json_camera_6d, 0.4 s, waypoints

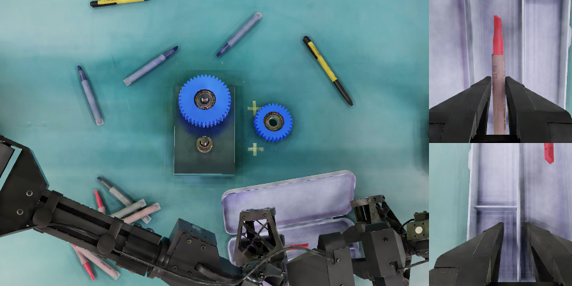R 193 177 772, -68 28 68, -19 -96 20, 16. L 89 164 728, 29 -1 96, 13 99 -4, 10. Camera 804, 2 -21 -98
{"right": {"position": [0.193, 0.177, 0.772], "rotation": [-0.708, -0.013, -0.706, -0.187, -0.961, 0.205], "gripper": 0.016}, "left": {"position": [0.089, 0.164, 0.728], "rotation": [0.947, -0.137, -0.291, 0.133, 0.991, -0.035], "gripper": 0.010}}

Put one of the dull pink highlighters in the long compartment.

{"right": {"position": [0.193, 0.173, 0.775], "rotation": [-0.709, -0.024, -0.704, -0.175, -0.962, 0.209], "gripper": 0.016}, "left": {"position": [0.090, 0.161, 0.727], "rotation": [0.944, -0.153, -0.293, 0.148, 0.988, -0.039], "gripper": 0.000}}
